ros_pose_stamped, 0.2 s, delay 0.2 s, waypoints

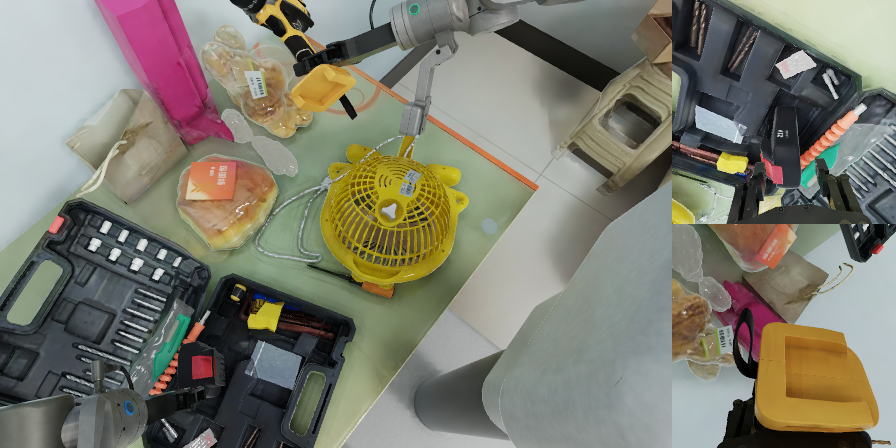R 510 -129 273, 68 55 -49, -14 75 65, 44. L 351 322 142, 7 -17 -98, 64 76 -9, 48. Camera 175 201 758, 27 -31 -91, -76 -65 0
right_pose: {position: {x: 0.5102, y: -0.1295, z: 0.2729}, orientation: {x: 0.069, y: 0.860, z: 0.349, w: 0.366}}
right_gripper: {position: 0.0438}
left_pose: {position: {x: 0.3506, y: 0.3221, z: 0.1416}, orientation: {x: 0.337, y: 0.937, z: -0.069, w: 0.065}}
left_gripper: {position: 0.0483}

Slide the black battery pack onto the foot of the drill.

right_pose: {position: {x: 0.5111, y: -0.1283, z: 0.2752}, orientation: {x: 0.071, y: 0.856, z: 0.353, w: 0.370}}
right_gripper: {position: 0.0000}
left_pose: {position: {x: 0.3512, y: 0.3202, z: 0.1342}, orientation: {x: 0.340, y: 0.936, z: -0.070, w: 0.066}}
left_gripper: {position: 0.0480}
